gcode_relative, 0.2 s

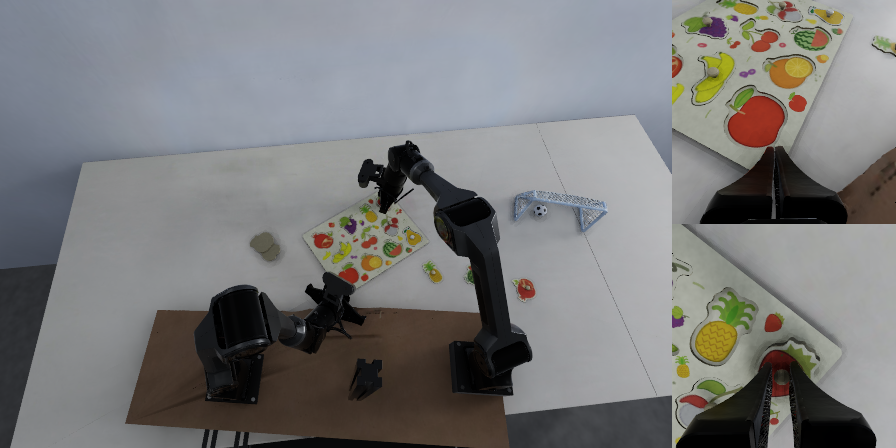R 464 -114 28, 4 12 -99, 93 -36 -1, 11. L 191 14 16, 61 -41 -68, -55 -83 0, 0. Camera -98 40 976, 46 -1 -89, -3 -100 -1

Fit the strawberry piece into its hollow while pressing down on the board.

T1 G91 G1 X0.8 Y-0.2 Z-1.6 A0.0 B0.0 C0.0 S0.0
